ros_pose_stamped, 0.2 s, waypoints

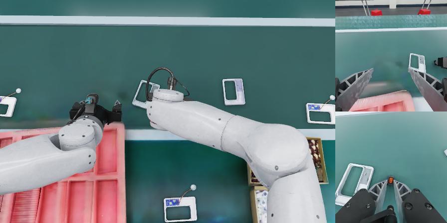R 546 -22 17, 49 -8 -87, -15 -99 0, 13. L 487 186 99, 72 -1 -69, -3 -100 -1, 82. Camera 155 -13 966, 34 0 -94, 1 -100 0
right_pose: {position: {x: 0.5463, y: -0.0220, z: 0.0172}, orientation: {x: 0.963, y: -0.073, z: 0.258, w: 0.020}}
right_gripper: {position: 0.0133}
left_pose: {position: {x: 0.4871, y: 0.1857, z: 0.0992}, orientation: {x: 0.920, y: -0.013, z: 0.392, w: 0.002}}
left_gripper: {position: 0.0816}

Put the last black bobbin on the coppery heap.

right_pose: {position: {x: 0.5306, y: -0.0535, z: 0.0662}, orientation: {x: 0.963, y: -0.073, z: 0.259, w: 0.017}}
right_gripper: {position: 0.0000}
left_pose: {position: {x: 0.4868, y: 0.1851, z: 0.0985}, orientation: {x: 0.921, y: -0.013, z: 0.390, w: 0.004}}
left_gripper: {position: 0.0826}
